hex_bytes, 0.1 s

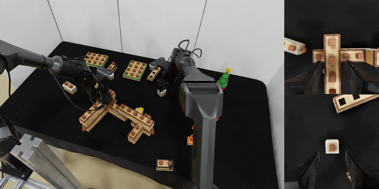R 104 669 600, -17 97 19, 75 1 66, 51. L -165 653 511, 16 96 22, 82 -1 -57, 48. Camera 736, 0 77 63, 100 0 0

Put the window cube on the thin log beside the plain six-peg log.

7F88058498008008007B9801804800800800800860
